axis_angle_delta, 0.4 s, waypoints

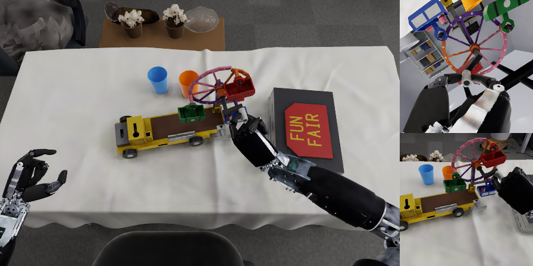R 424 -132 191, 98 20 0, -17 85 50, 15, tips 28 23 142, 16 60 140, 2 26 75, -14 30 76, -32 34 79. L 313 306 172, 45 -88 14, 79 46 40, 44, tips -16 16 142, -6 82 138, 6 33 70, 22 35 69, 39 39 69. Camera 112 -23 772, 42 0 -91, -1 -100 0

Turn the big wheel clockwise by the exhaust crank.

right position: 0.0 0.4 -3.6; rotation: -0.55 0.12 -0.83 0.4; gripper: 0.0; thumb: 0.0 0.0 0.0; middle: 0.0 0.0 0.0
left position: 0.0 0.0 0.0; gripper: 5.0; thumb: 0.0 0.1 0.0; index: 0.0 -0.1 0.0
